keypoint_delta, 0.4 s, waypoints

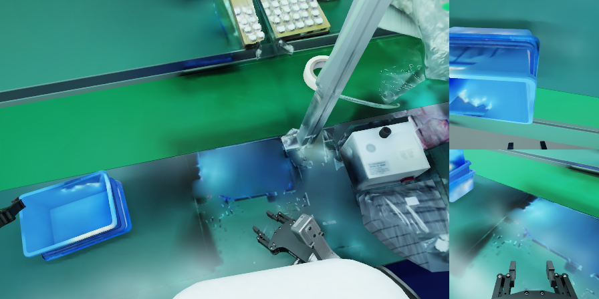R 97 768 180, -67 41 62, 68 0 73, 44. L -438 634 179, -10 72 69, -94 16 -31, 39. Camera 833, 0 90 44, 100 0 0

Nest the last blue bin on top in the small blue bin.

R500495500496500497502500503 L500490500496502498505501501
